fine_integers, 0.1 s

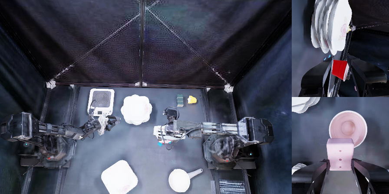R 33 -124 192, 4 11 -99, -10 -99 -11, 35. L 149 127 124, 48 -79 -38, 28 -27 92, 22. Camera -236 5 1243, 43 -3 -90, 1 -100 3
3323,-12400,19177,-30240,1485,-594,3522,14897,12657,12353,18700,6300,2962,2190

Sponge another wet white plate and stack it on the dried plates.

3353,-12536,19080,-30264,1483,-609,0,15700,12126,12373,18678,6381,3014,2208
